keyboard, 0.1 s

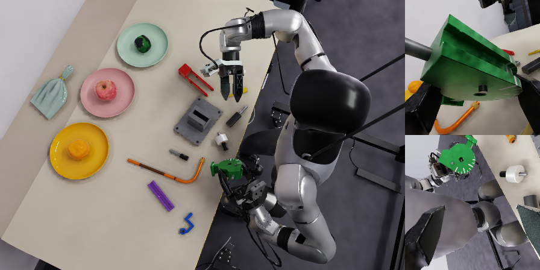R 86 808 366, 3 46 -89, -31 85 43, 80. L 83 867 168, -47 -13 87, 78 41 48, 71. Camera 972, 0 96 30, 100 0 0

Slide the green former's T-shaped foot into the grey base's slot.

L> a2 r2 w1 i1 l4 x42
